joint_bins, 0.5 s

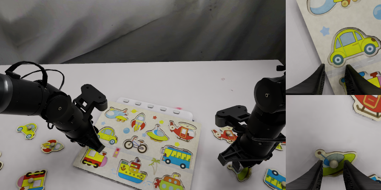R joints 7 97 -43 -1 41 -13, 248 -265 26, -2 0 -100, 35 -94 -1, 27. L joints -23 107 -53 5 23 8, 325 122 37, 32 -13 -94, -65 -75 -11, 27. Camera 6 -37 477, 74 3 -67, 1 -100 -3

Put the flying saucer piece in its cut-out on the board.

128 131 129 128 124 128 66 128 129 129 129 125 127 66
